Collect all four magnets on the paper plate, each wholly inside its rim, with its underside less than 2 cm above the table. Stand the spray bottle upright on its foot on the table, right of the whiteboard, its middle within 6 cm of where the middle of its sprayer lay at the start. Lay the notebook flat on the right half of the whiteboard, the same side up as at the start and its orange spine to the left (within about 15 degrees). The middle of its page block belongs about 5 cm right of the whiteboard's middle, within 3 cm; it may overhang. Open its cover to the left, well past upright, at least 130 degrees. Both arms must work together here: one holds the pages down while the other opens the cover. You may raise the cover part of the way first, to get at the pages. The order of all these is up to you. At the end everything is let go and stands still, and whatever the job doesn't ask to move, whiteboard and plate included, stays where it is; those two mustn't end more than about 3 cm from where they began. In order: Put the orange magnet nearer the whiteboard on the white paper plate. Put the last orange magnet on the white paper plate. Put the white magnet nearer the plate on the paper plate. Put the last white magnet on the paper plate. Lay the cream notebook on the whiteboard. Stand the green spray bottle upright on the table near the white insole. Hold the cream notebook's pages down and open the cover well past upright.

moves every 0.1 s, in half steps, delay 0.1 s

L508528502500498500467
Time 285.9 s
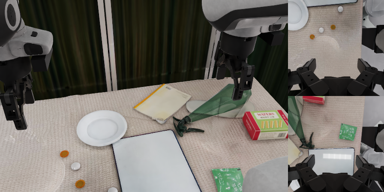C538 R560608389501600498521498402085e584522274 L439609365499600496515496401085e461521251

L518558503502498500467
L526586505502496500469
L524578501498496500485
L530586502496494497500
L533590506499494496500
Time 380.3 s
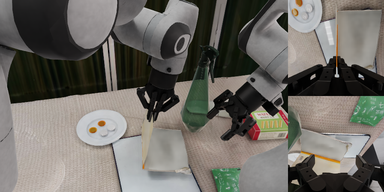C538 R558649393436575483526501403085e580515325 L512642397478596481597523500003e474523318

R447558480 L536486431517464495497
R441568478 L527488436519468496497
R437576476 L515488442522474494497
R439580476 L501488453522482494497
R445578477 L491488464522488494497
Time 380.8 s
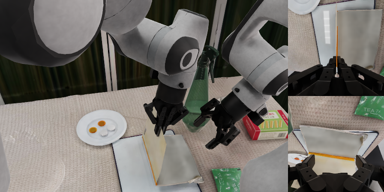C538 R549655391435575485525502403085e578515327 L517644386479596483596523516003e472520312

R459566482 L488484475520492494497
R467558483 L489484486519494496497
R472550488 L491484492519494498497
R475544491 L494484497518496499497
R477542492 L496484501518496499497
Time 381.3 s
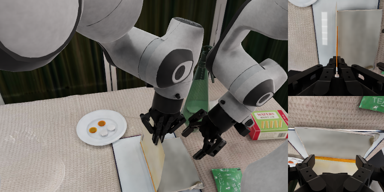C538 R540664388435575484525501403085e574517335 L515646380483598487596520521003e469517307

R479540492 L497484504516496499497
R485536495 L497482506516496499497
R491532496 L497486506516498501497
R494526499 L497490507516498501497
R496524501 L499494506516498501497
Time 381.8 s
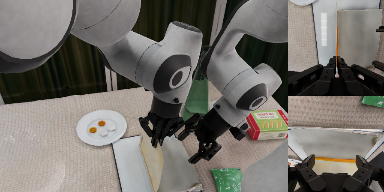C538 R537666387435575484525501403085e573518337 L515647378483598489596519521003e468517306

R498522502 L498492508514496501497
R498522502 L500488508514496501497
R498522500 L502484513514498501497
R498518502 L501482515514498501497
R497510504 L503482515514498501497
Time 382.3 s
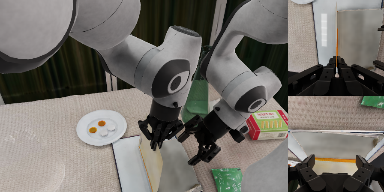C538 R537669386435574484524500403085e573519339 L514649377483598490596519522003e468517306

R497502504 L503482515515498499497
R499498504 L502482511513498498497
R500494502 L501484504508498500497
R500494500 L498488502
R500494498 L496494501
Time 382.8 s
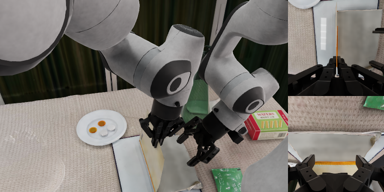C538 R536670387435574484524500403085e572520342 L515647379483598495596518523003e467517304

R500494498 L496500501
R500494498 L498504502
R500494498 L500504502
R500494498 L502504502
R500494498 L502504502
R500494498 L502504502
R500494498 L502504502
R500494498 L502504502
R500494498 L502504502
R500496498 L502504502
R501496496 L502504502
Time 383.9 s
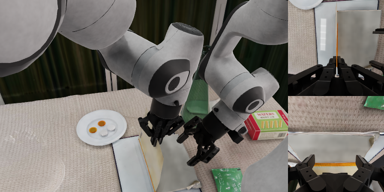C538 R536670387435574484524500403085e572520342 L514646379483598496596517524003e467516303

R501498496 L502504502
R501498494
R501500494
R501500494
L501498504
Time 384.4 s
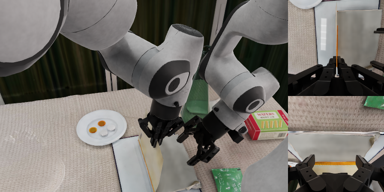C538 R536670387435574484524500403085e572519341 L514647379483598496596518524003e467516304

L501498504
L502496502
L502498502
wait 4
R496512499 L500504498
R490526498 L503508496
R489538496 L503514496
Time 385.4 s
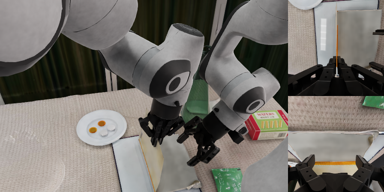C538 R536669387435574485523500403085e572519341 L515647379483598496596518524003e467516304

R487550493 L503518496
R489560492 L503520496
R489564492 L503520496
R493564497498494498500 L503516496
R494562501 L503510496
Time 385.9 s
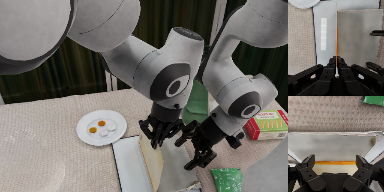C538 R534672386434574486522501402085e571520343 L515649379482598495596518523003e468517305

R495558507 L503506496
R495556513 L503506496
R495548515 L503506496500500498514
R495542515 L503506496500500498507
R495536515 L503506496500498498507
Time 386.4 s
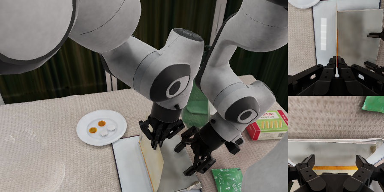C538 R534677384435574485522500403085e570523348 L515650379483598496596518523009e468517306

R495532513 L499504494500498500495
R496530509 L499502494
R498528500 L499498494
R499522494 L499498496
R502514492 L499496496
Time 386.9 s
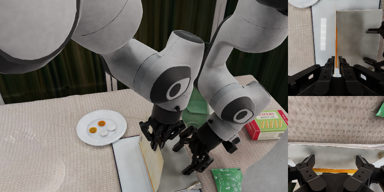C538 R533680387435574485524501403085e569525352 L515651379483598496595518524010e469517306

R503510493 L498496498
R503510493 L498496498
R503510493 L498496498
R503510493 L483494495503500484500
R503510493 L465492489508500469500
R503510493 L448492484508500457500
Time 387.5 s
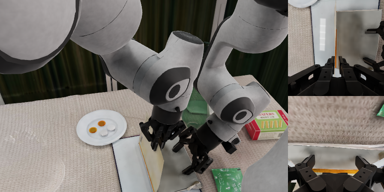C538 R533680387435574485524501403085e569525352 L515651379485599497596515524010e468517305

R503510493 L431488477510502449500
R503510493 L425488475510502447500
R503510493 L430490474512502447500
R503510493 L435496475514502450500
R503510493 L443500477514502450500
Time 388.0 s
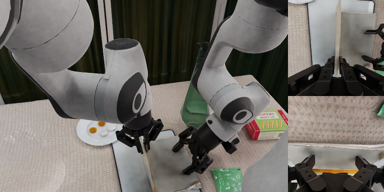C538 R533680387435574485524501403085e569525352 L505652377516599503595483525010e458514297

R503510493 L452506476514502450500
R503510493 L457510480514504450500
R503510493 L460514484516504450500
R503510493 L464516487516502448500
R503510493 L471518490516502446500
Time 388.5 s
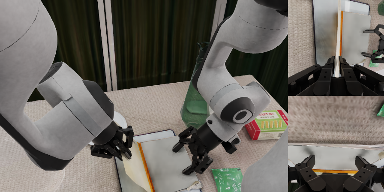C538 R533680387435574485524501403085e569525352 L493656373545589511586454523010e450514296

R503510493 L473520495516502446500
R503510493 L475524503516502450500
R503510493 L474528509514500458500
R503510493 L475530515513500466500
R503510493 L479526523510500480500
